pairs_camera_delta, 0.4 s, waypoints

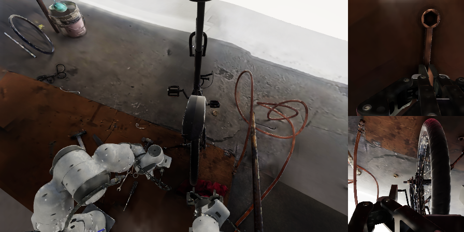R 138 343 762, 15 -14 98, -99 -5 14, 89. L -105 361 1178, -1 51 86, -49 -75 44, 9. Camera 1227, 0 -51 -86

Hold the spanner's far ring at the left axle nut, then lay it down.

R: position x=-4 y=+7 z=-1 rotation rx=-1.1 ry=-1.0 rz=-0.5 grip=-1 | L: position x=-2 y=-1 z=-3 rotation rx=+0.3 ry=+0.2 rz=-0.2 grip=-9
